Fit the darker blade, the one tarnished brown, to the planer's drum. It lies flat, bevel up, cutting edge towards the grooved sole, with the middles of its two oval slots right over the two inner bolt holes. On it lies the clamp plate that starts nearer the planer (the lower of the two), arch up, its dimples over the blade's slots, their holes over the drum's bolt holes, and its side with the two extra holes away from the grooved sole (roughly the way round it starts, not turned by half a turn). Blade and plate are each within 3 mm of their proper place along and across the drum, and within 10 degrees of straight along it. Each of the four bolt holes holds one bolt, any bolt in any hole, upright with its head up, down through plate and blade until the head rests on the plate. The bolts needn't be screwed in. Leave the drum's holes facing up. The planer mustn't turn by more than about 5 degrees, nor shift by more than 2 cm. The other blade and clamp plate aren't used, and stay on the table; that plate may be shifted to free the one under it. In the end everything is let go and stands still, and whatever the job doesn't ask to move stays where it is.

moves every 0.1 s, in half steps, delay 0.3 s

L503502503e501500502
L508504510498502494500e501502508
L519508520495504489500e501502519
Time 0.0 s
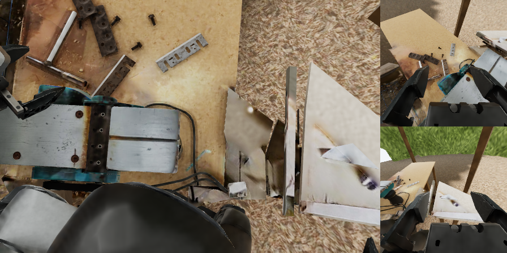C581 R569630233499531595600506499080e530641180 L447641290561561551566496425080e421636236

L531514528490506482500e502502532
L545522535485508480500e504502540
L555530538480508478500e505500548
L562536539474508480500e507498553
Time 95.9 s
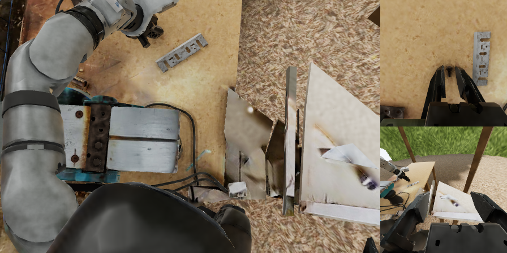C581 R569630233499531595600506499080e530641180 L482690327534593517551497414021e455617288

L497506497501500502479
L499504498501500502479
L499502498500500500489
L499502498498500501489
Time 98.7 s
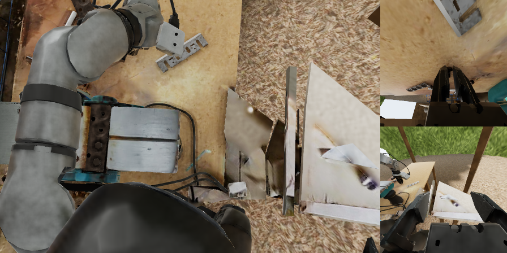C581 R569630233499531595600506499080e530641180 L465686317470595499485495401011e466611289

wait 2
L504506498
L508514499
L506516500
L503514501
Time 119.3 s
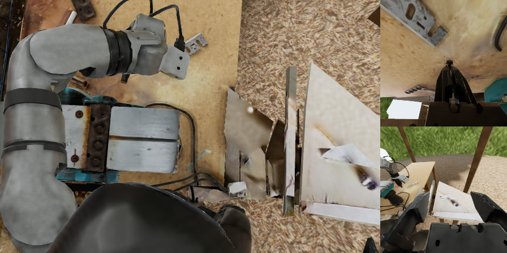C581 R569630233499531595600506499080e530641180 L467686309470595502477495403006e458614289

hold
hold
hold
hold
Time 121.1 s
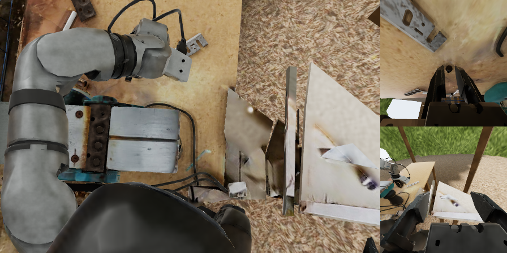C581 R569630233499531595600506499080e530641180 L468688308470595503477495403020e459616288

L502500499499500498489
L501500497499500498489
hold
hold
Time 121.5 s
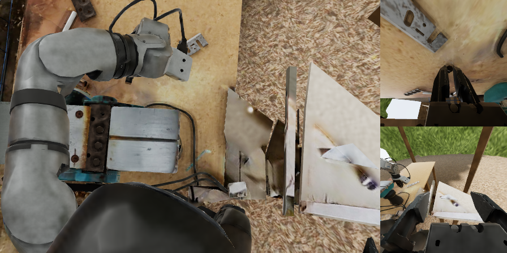C581 R569630233499531595600506499080e530641180 L468688308470595502478495403011e459616288

hold
hold
L500484500
L501468502498500496490
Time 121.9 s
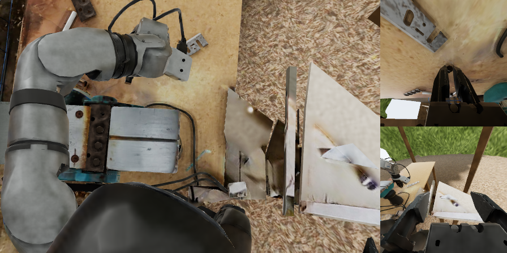C581 R569630233499531595600506499080e530641180 L468688308470595502478495402011e459615288

L502452506493502483490
L502450506486502471490
L506436500481506454490
L515422494478510442490
L515406483480512430490
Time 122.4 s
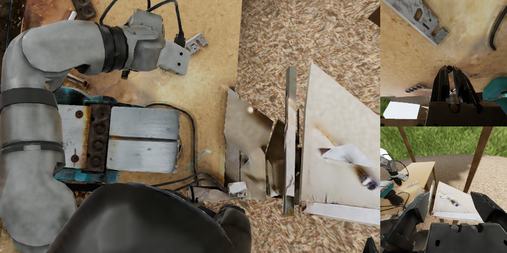C581 R569630233499531595600506499080e530641180 L468683309475597500479494402011e454611288

L516396476481514423490
L513392460482516421490
L509392449486516419490
L501408430487516421490
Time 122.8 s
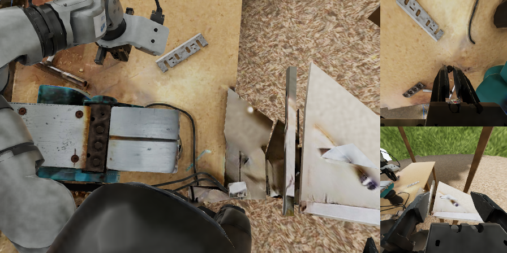C581 R569630233499531595600506499080e530641180 L466670308508599488476490404011e439603283

L499420416489516422490
L497440410489514431490
L496454408490512439490
L495468420491508452490
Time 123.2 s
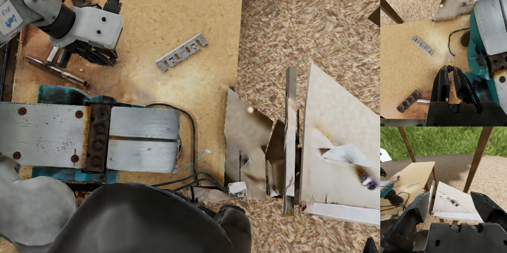C581 R569630233499531595600506499080e530641180 L464657299549584477467494406011e425598272

L494474429492504460490
L494490450495502472490
L494504466496500480490
L498508484498498490490
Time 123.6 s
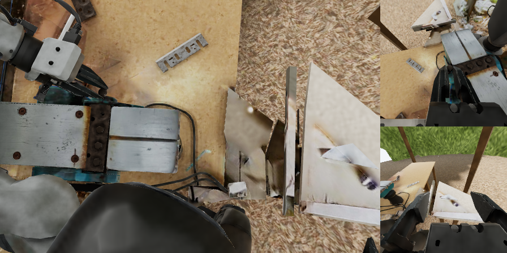C581 R569630233499531595600506499080e530641180 L463651284571562469460500408011e421595264

L497506493
L497502499
L495504498
L495504498
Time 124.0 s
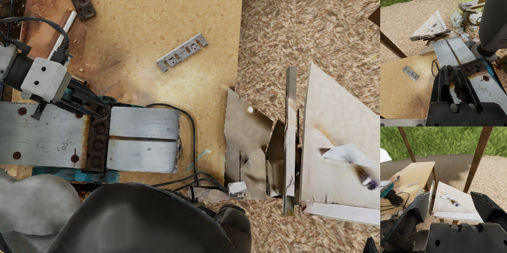C581 R569630233499531595600506499080e530641180 L464651278577553466458503409011e420595263

L495504498
hold
hold
hold
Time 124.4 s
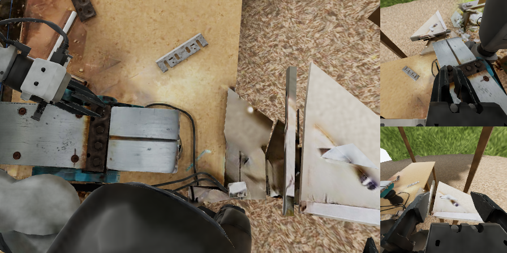C581 R569630233499531595600506499080e530641180 L464651278578553466459503409011e420595263

hold
hold
L498502501
L498506501
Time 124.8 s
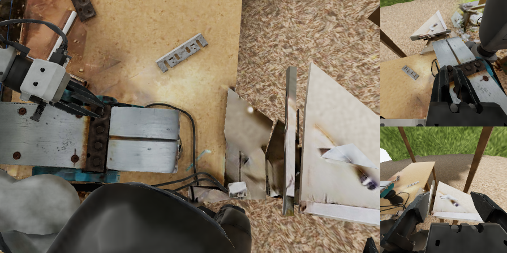C581 R569630233499531595600506499080e530641180 L463651278578553467459502409011e420595263

L498506501
L497506499
L497508499
L500506500
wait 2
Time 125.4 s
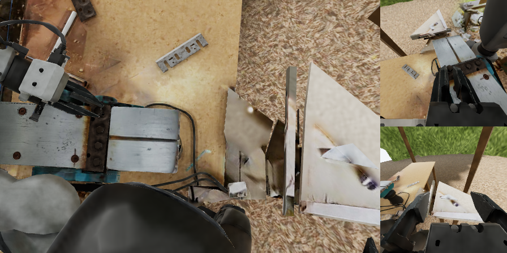C581 R569630233499531595600506499080e530641180 L462652278578553467460502408011e420595263

hold
hold
hold
hold
L500502500
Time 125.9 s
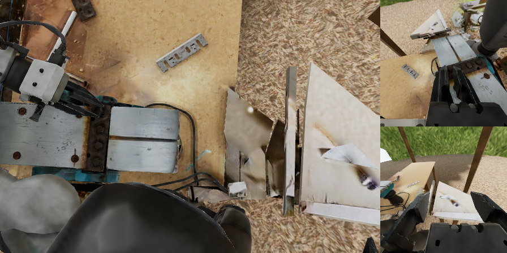C581 R569630233499531595600506499080e530641180 L462652278578553467460502409011e420596264

L500504500
L500506500
L500506500
L499506498
L499506498
L498506496
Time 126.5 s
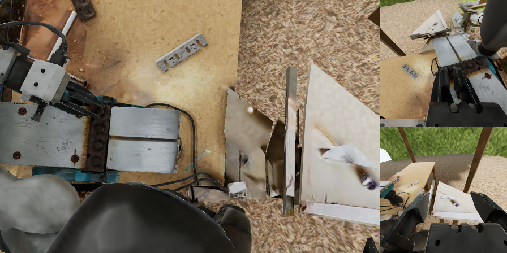C581 R569630233499531595600506499080e530641180 L463653278578553467460502409011e421596264

L498506496
L498506496
L498508496
L497508497
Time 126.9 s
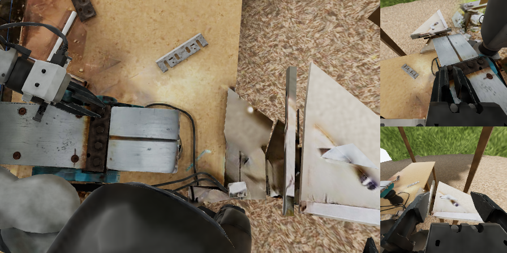C581 R569630233499531595600506499080e530641180 L463654278579553467460503408011e421597265

L497508497
L497508497
L498508496
L498508496
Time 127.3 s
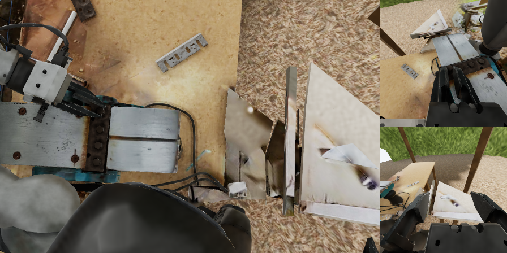C581 R569630233499531595600506499080e530641180 L463654279579553467460502408011e421597265

L498508496
L497508497
L497508497
L497508497
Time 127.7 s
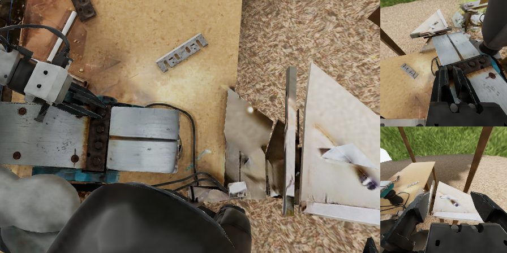C581 R569630233499531595600506499080e530641180 L463655279579553467460502408011e421598266

L498508496
L497506497
L497504497
L498502496
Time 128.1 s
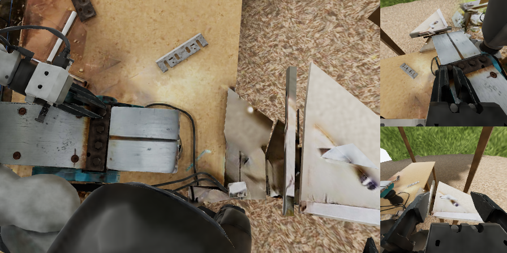C581 R569630233499531595600506499080e530641180 L463656279579553467460502408011e421598266

L498502496
L498502496
L498502496
hold
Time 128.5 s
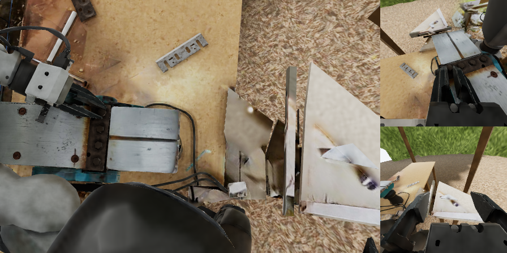C581 R569630233499531595600506499080e530641180 L463657278578553467460503408011e421599266

hold
hold
L498500501500498500514
L498500501500498500510
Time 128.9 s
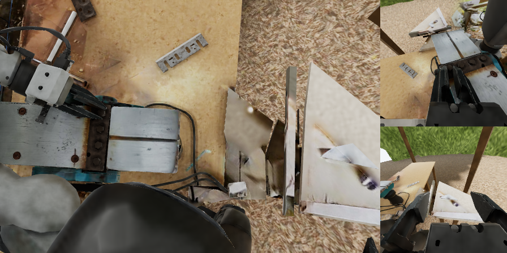C581 R569630233499531595600506499080e530641180 L463657278578553467460503409011e421599266

L500500500500500500507
hold
hold
hold
